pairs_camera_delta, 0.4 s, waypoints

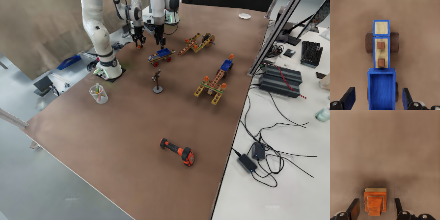R -249 -623 1328, -5 71 70, 94 27 -20, 53. L -40 -510 1090, 2 55 84, -51 -72 48, 69. Camera 765, -2 -56 -83

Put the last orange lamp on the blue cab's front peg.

R: position x=-1 y=+0 z=+7 rotation rx=+0.0 ry=-0.1 rz=+0.5 grip=-1 | L: position x=+0 y=-1 z=-1 rotation rx=-0.1 ry=+0.0 rz=+0.0 grip=-1
